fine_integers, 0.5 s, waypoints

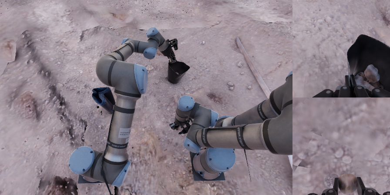R 226 -185 57, -2 -4 -100, -39 92 -3, 31. L 706 -209 137, -6 -59 -81, -100 8 2, 5. Camera -143 7 1046, 52 1 -86, -2 -100 -2
22636,-18489,5707,6258,-30512,489,3114,70643,-20905,13654,17721,-19121,5602,454

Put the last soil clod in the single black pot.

37251,-13856,11946,4727,-30957,-1634,0,70617,-20895,13679,17718,-19123,5608,0
